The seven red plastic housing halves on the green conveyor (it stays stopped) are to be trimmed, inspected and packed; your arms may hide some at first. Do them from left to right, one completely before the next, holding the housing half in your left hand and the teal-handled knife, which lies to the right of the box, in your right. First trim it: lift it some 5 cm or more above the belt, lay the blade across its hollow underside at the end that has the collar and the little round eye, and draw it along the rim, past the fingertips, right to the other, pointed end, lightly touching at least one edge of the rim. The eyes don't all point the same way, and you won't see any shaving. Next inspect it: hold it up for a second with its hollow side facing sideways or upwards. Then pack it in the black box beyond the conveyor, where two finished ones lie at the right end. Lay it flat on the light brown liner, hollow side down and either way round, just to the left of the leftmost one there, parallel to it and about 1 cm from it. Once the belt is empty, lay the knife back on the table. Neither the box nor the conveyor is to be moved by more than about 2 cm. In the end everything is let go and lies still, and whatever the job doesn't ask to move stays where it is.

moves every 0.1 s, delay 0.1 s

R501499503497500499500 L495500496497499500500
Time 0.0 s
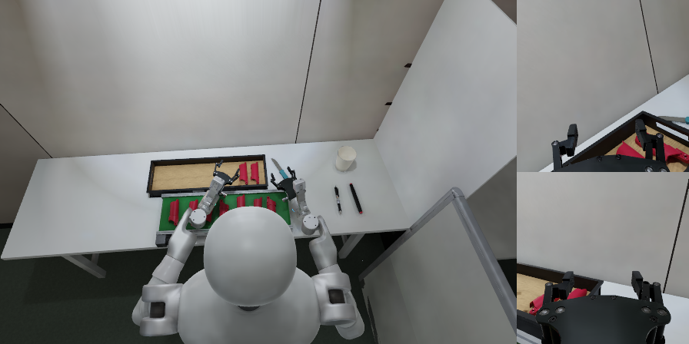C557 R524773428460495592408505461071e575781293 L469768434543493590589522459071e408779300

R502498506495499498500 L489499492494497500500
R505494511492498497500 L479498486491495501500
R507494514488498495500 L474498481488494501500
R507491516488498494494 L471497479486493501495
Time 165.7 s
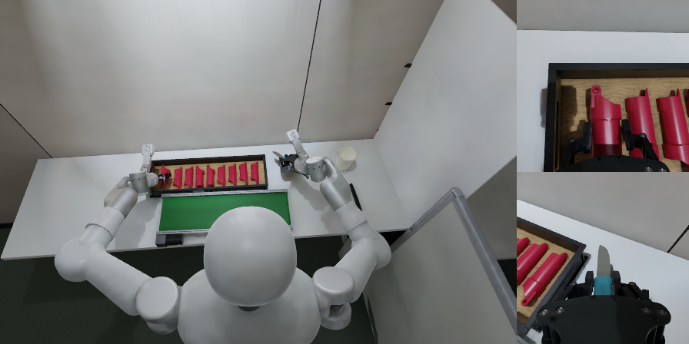C557 R529779451461564567413499450023e592747337 L391798440506578563599486509038e374720324

L501509500
L501509500
L501510499
L501509499
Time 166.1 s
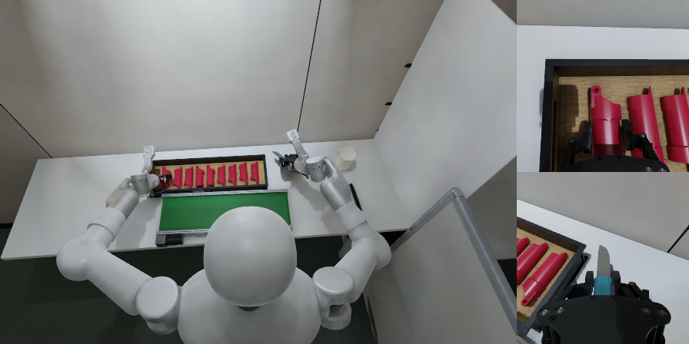C557 R529779451461564567413499450023e592747337 L391801440506578563599486509038e375721324

L501506500
L501503500e500506500
Le500505499
L500502499
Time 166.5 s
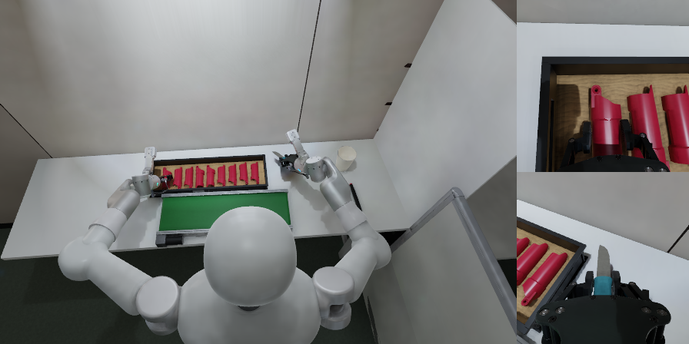C557 R529779451461564567413499450023e592747337 L392802440506578563599486508038e375722325

L499502499
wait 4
L499500500500500500514
L499500500500500500505
hold
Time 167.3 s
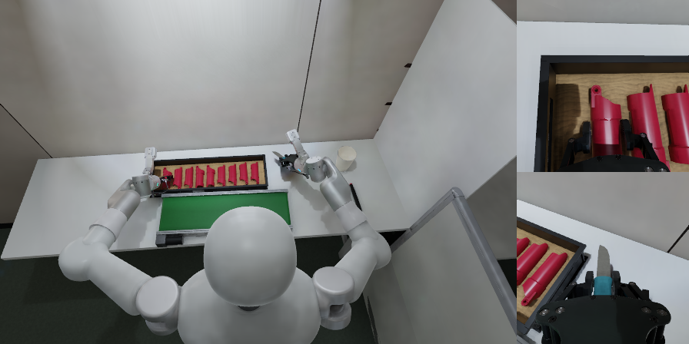C557 R529779451461564567413499450023e592747337 L391803440506578562599486508045e375723324

hold
hold
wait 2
L500491500
L500482500
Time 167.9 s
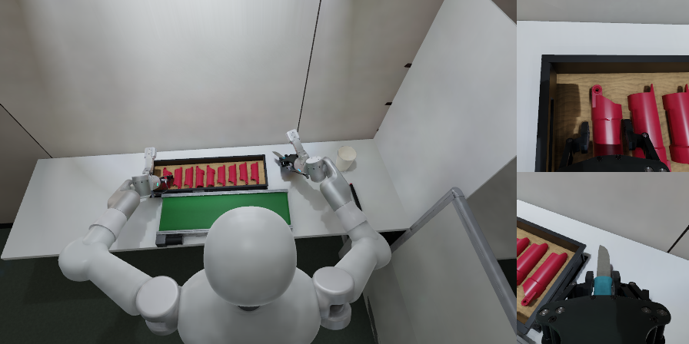C557 R529779451461564567413499450023e592747337 L391802439505578562599487508043e375722324

L502466500
L503456498
L509449491501500500509
L515449483501500500509
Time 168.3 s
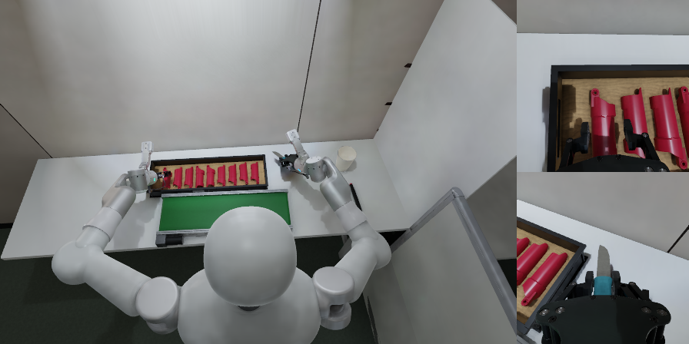C557 R529779451461564567413499450023e592747337 L392787437505579561599487509045e372718320

L520456477502501500519
L521464473501501500514
L518476477500501499514
L514483484501501500507
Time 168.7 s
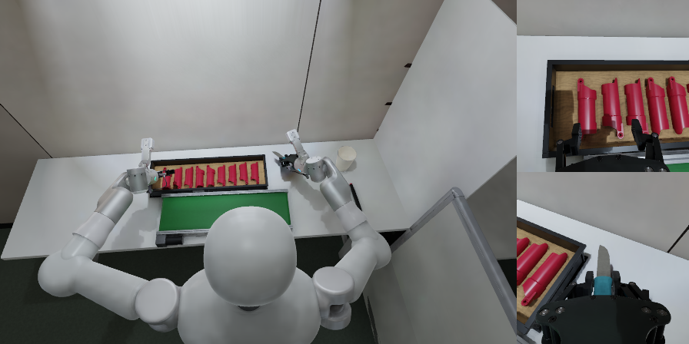C557 R529779451461564567413499450023e592747337 L400773427505578562599486509065e368714313

L507492491
L504496498
L501498501
L501498501
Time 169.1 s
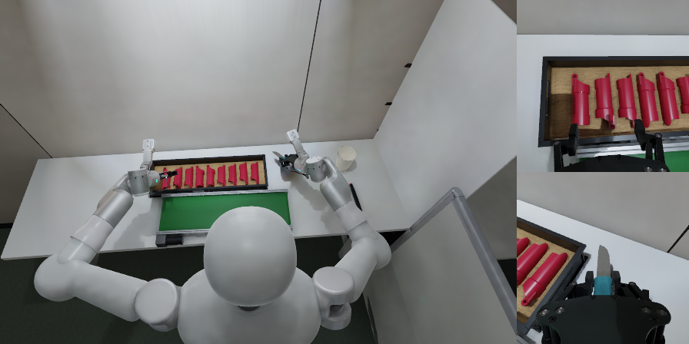C557 R529779451461564567413499450023e592747337 L402771425505578562599487508069e368714310

L501498501
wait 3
R499505502
R499509503
R498515503
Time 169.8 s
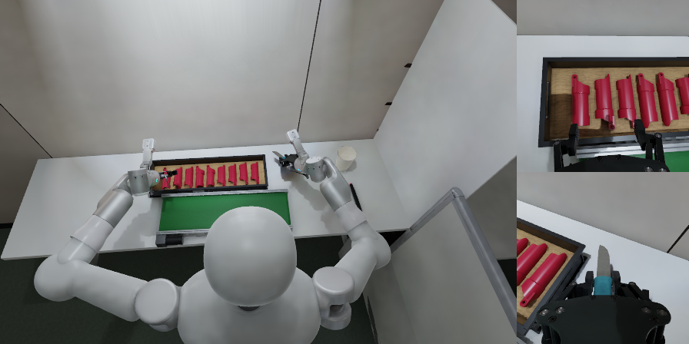C557 R529780452461563567413499450023e591747338 L402771425505578562599487508069e368713310

R498518503
R497523503
R496525503
R497528501
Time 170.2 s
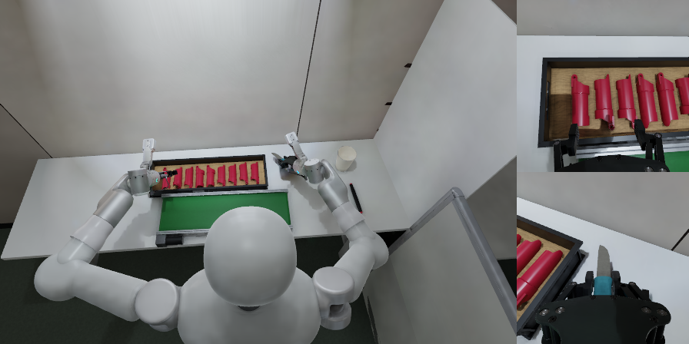C557 R528787453461563567413499450023e590749338 L402771425505578562599487508069e368713311

R499529500
R501528496
R502526492
R502524493
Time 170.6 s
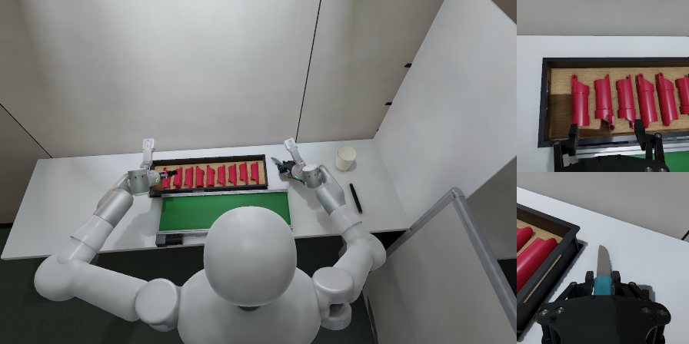C557 R528797453461563567413499450023e589751337 L402771425505578562599487508069e368713311

R502522495
R502522495
R501521495
R500516496
